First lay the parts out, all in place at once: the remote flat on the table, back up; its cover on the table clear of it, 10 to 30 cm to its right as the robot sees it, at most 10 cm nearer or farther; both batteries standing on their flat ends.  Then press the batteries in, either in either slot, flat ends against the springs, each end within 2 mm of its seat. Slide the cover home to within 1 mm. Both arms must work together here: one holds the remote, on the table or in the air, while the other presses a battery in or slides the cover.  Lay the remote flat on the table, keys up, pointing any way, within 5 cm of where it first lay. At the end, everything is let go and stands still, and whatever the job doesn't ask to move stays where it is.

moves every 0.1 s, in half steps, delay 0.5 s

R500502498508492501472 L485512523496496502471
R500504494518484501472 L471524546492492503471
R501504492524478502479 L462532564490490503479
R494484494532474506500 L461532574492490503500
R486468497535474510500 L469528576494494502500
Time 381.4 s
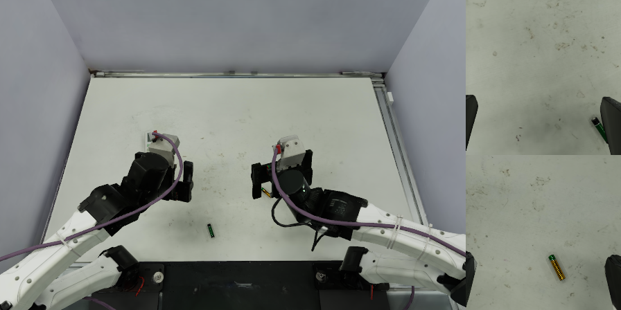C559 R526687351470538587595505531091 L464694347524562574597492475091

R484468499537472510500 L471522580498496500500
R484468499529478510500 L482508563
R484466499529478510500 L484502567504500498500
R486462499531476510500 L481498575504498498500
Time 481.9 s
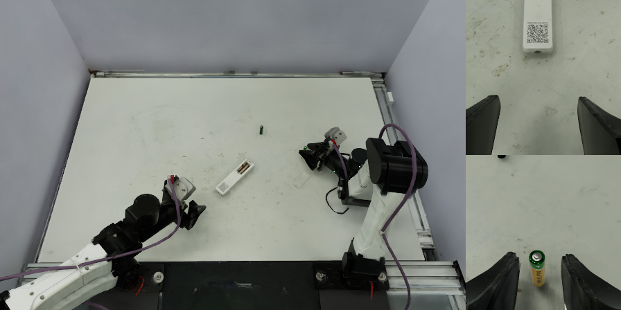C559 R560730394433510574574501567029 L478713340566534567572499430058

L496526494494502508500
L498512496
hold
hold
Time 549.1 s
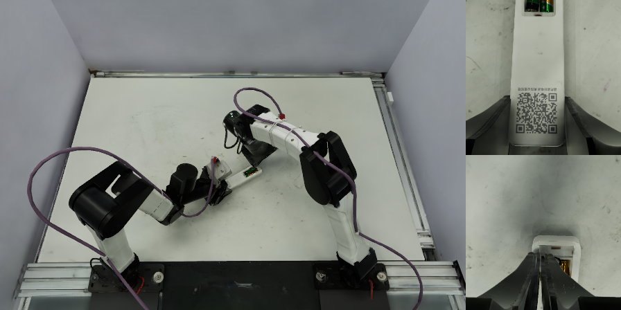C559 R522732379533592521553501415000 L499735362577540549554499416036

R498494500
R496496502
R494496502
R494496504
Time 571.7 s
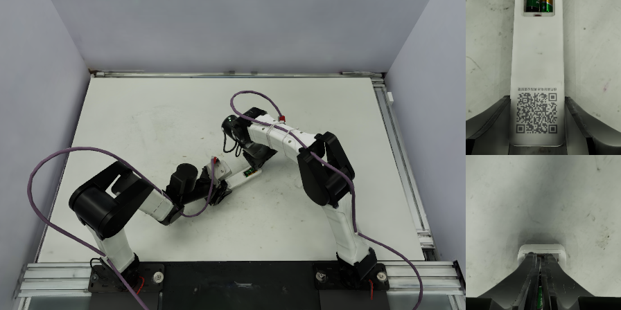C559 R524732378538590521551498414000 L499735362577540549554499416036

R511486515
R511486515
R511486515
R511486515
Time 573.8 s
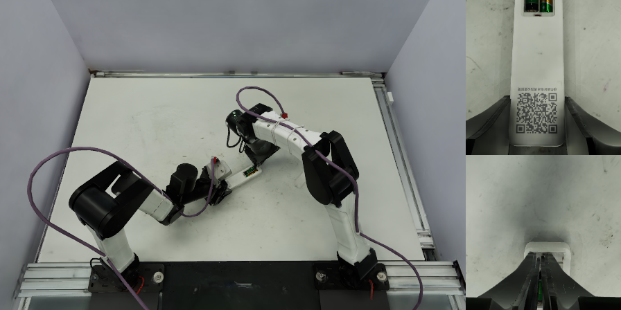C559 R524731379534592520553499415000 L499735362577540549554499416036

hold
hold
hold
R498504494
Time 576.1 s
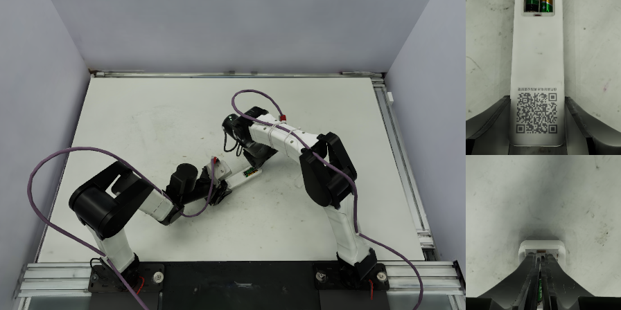C559 R524731377538590522552499414000 L499735362577540549554499416036

R487512491496498506500
R486508493496498506500
R488508493496498506500
R488508493496500506500
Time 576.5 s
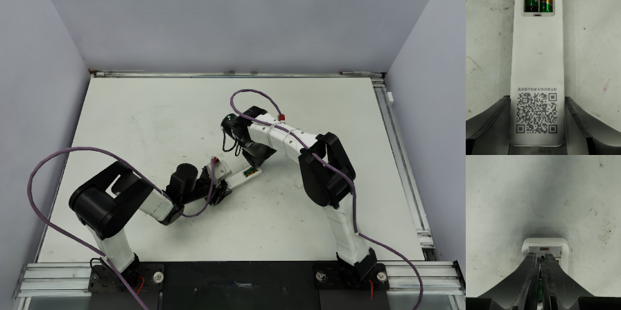C559 R523731378538590522552499415000 L499735362577540549554499416036

R488506493496500504500
R491506491
R491506491
R488504493496500506500
R488504493498500506500
R488504493498498506500
R488504493496500506500
R489504491496500506500
R489504491496500506500
R488510493496500506500
R488516493496500506500
R488522493496500506500
R488526493496500506500
R488526493496500506500
R488520493496498506500
R488520493496498506500
R488520493496500506500
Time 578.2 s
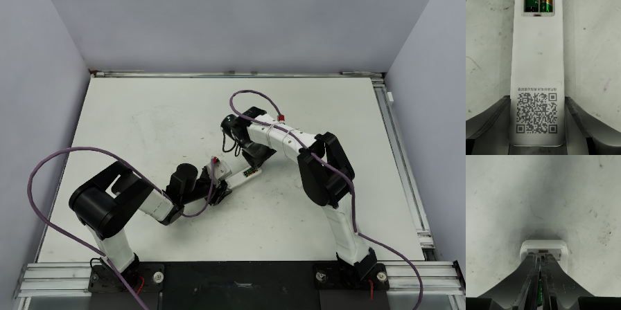C559 R524732378538590522552499415000 L499735362577540549554499416036

R488520493496500506500
R488520493496500506500
R488520493496498506500
R488520493496498506500
R488520493496500506500
R488520493496500506500
R488520493496498506500
R488520493496498506500
R488520493496500506500
R488526493496500506500
R490532493496500506500
R490532493496498506500
R490532493496498506500
R488532493496498506500
R488532493496500506500
R490532493496500506500
R490532493496500506500
R488532493496498506500
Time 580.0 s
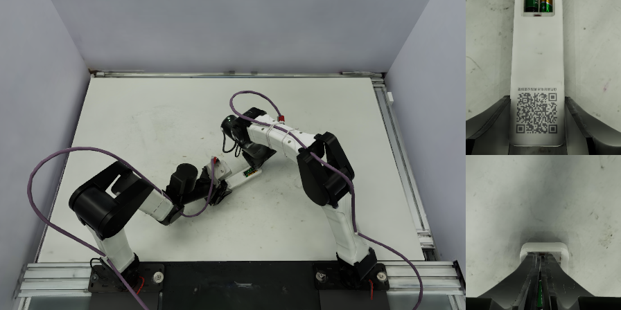C559 R524732378538590522552499415000 L499735362577540549554499416036

R490532493496498504500
R490532493496500506500
R490532493496500506500
R490532493496500506500
R490532493496498504500
R490532493496500504500
R490532493496500504500
R502524502489498517500
R513516509480498529500
R523510515473498540500
R533502522469500546500
R539482524475500541500
R546460527482498531500
R543428523493498514500
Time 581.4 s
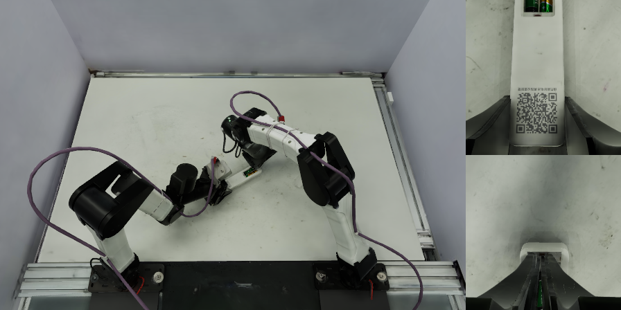C559 R524733378535591521553499415000 L499735362577540549554499416036

R541398517
R522404501506500494500
R515428483505502488500
R524454475503504484500
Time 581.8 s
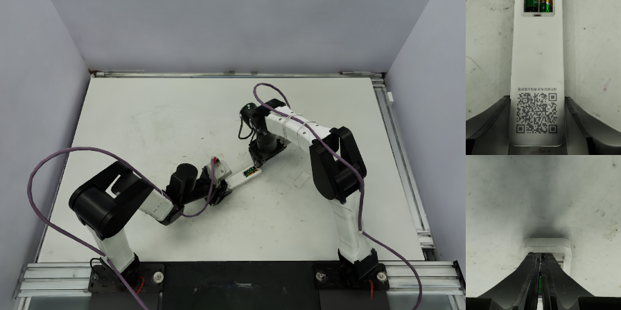C559 R523733378512599504552498415000 L499735362577540549554499416036

R525470484505506486500
R534480500509510489500
R539488510511512489500
R543488515513512489500
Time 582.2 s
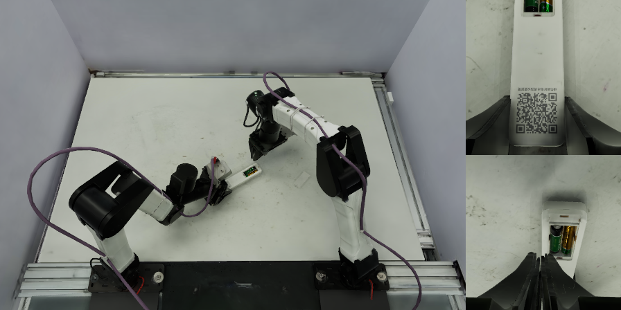C559 R519725378499600499555500417000 L499735362577540549554499416036

R543486525515512489500
R544486531517510491500
R548486533517510489500
R550490533517510489500
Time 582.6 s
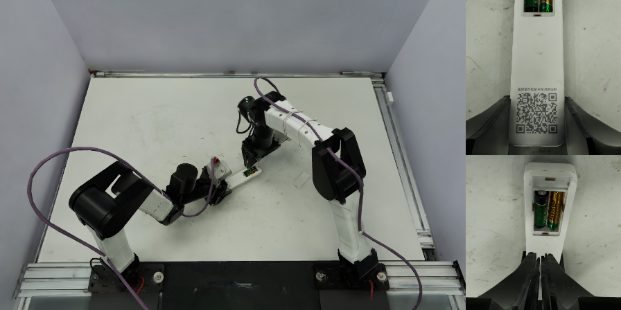C559 R515726372499600494557496418000 L499735362577540549554499416036

R552490535517510489500
R552492535517510489500
R554488537517510489500
R554482537517510487500
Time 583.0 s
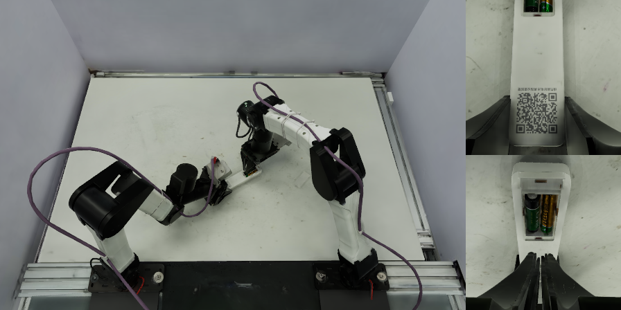C559 R514729371497600492557495418000 L499735362577540549554499416036

R554478539517510487500
R554476537517510485500
R556476538517510485500
R556478536517510485500
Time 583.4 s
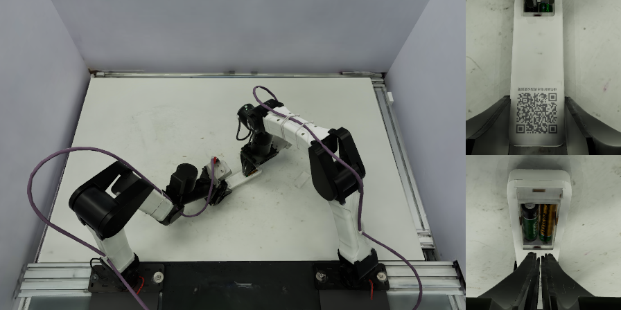C559 R513731370495600491557496418000 L499735362577540549554499416036

R554478533517508485500
R546480529515506485500
R533488520513504487500
R521500509507500486500
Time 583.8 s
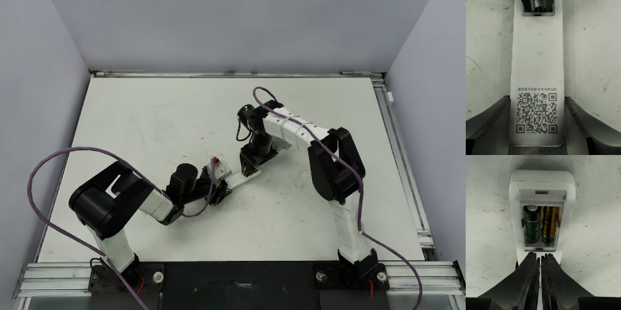C559 R513732370494599492557497418000 L499735362577540549554499416036

R514506503503500488500
R508508499501500492500
R504506496
R500504498
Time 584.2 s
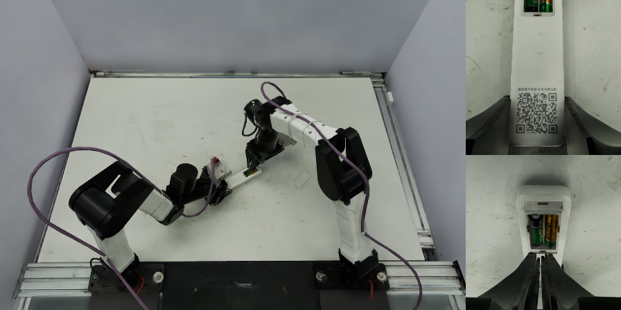C559 R518728374496600498553500415000 L499735362577540549554499416036

R500504498
R498504498
R498504500
R496504500
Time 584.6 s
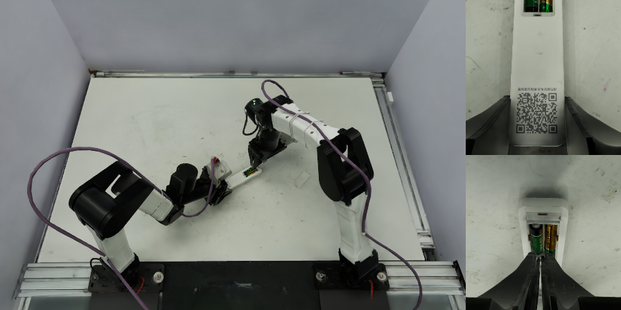C559 R520728375500600500553500415000 L499735362577540549554499416036

R498504500
R496504500
hold
R496504500
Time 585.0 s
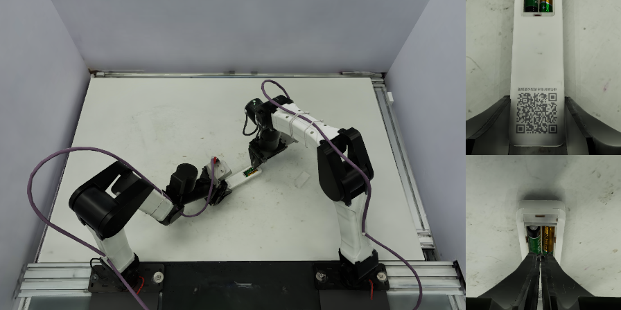C559 R521728375501600500553499415000 L499735362577540549554499416036

hold
R498514500
R496524500
R496532500
R496538500
R496542500498498502500
R496538500
R494536502
R494534500
R496532500
R496528498
R498526498
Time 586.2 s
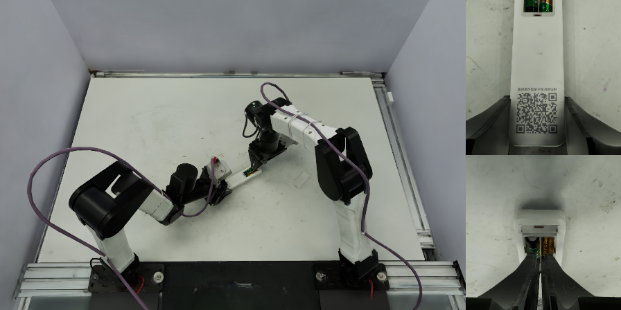C559 R520732375501600499553499415000 L499735362577540549554499416036

R498524498
R498522500
R498522500
R498522498
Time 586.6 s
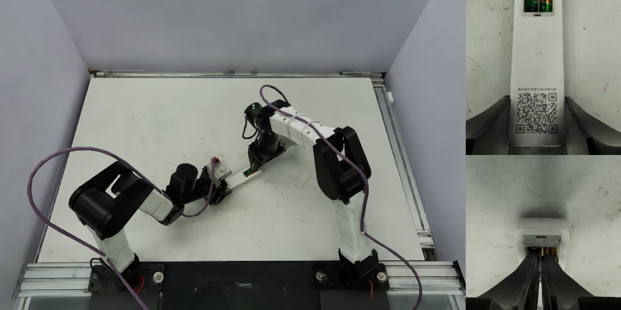C559 R520733375501600499553499415000 L499735362577540549554499416036

R498520498
R498518498
R500516498
R500516498
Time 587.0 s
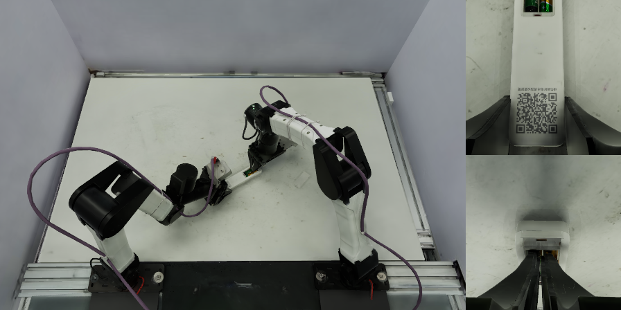C559 R520734375501600499553499415000 L499735362577540549554499416036

R500516498
R500516498
R500516498
R500516498
